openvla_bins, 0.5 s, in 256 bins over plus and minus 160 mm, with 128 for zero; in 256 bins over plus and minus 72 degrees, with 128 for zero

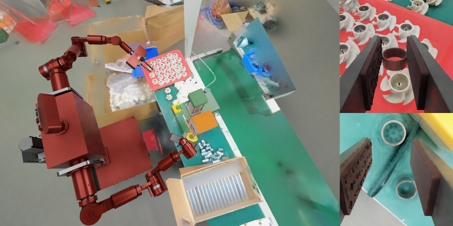R 88 193 1201, 7 14 99, 92 37 -11, 29. L -145 -329 1313, 73 59 33, -54 80 -25, 19. Camera 1241, 0 -30 -95

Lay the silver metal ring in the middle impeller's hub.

128 128 132 128 128 128 77 128 132 136 129 127 128 37
